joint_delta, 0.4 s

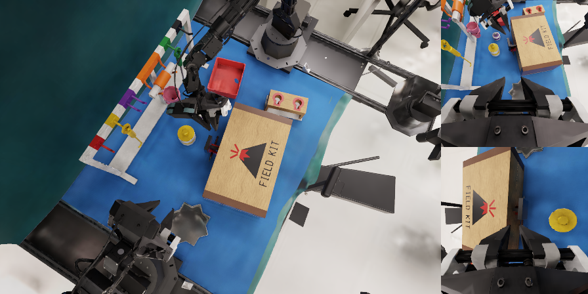R joints -19 14 13 46 59 -53, 31 -16 129, -50 37 -79, 87 25 -43, 18. L joints -5 -58 45 1 55 -3, 0 253 280, 0 -71 -70, -100 -1 1, 33. Camera -118 201 891, 12 -22 -97, -87 -49 0

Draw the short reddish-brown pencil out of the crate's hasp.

R477551484457543535499 L500500501500499501501
